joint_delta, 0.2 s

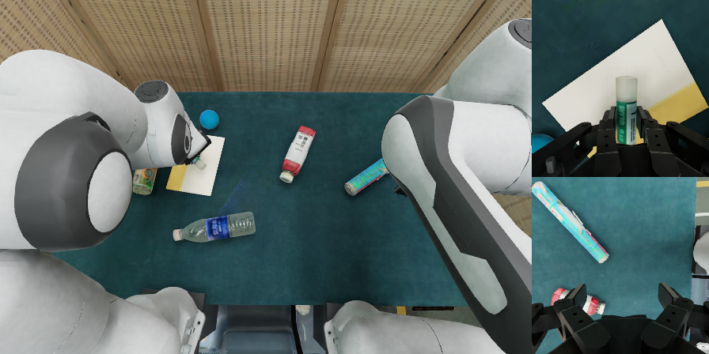R joints 0 -41 -1 -154 0 112 45, 327 -257 319, -1 2 -100, -100 4 1, 85. L joints -17 14 15 -147 -12 161 93, 453 255 53, 2 0 -100, -78 63 -2, 24. Camera 83 -9 856, 37 4 -93, 7 -100 -1

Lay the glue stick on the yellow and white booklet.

L500507498509495488495476
